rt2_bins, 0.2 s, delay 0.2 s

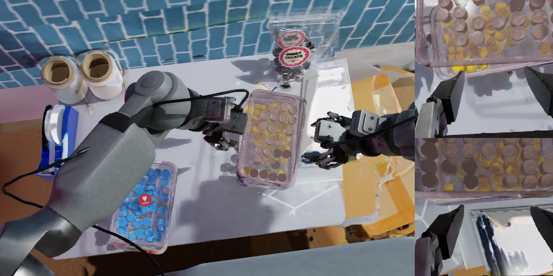R 326 -214 135, 21 40 -89, 95 -31 9, 71. L 375 -61 135, 2 -46 -89, -95 27 -16, 61. Camera 110 36 1221, 22 -3 -97, -12 -99 0

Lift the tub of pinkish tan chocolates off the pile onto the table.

0 130 136 127 128 128 128 78 126 121 128 128 128 128 102
